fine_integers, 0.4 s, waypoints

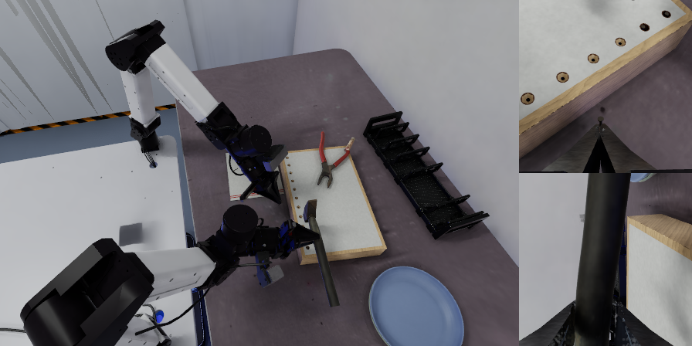R 377 -175 134, 97 -10 -20, -20 9 -98, 21. L 337 -34 75, 44 -59 -68, -70 -69 14, 0. Camera 209 -374 719, 13 55 -82, 97 -23 0
37683,-17471,13383,-12408,14746,-11199,2122,33744,-3426,7470,23743,-9073,9410,30

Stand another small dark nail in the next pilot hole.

37747,-17437,13436,-12385,14733,-11185,0,35969,-7038,8470,20272,-10593,12522,0
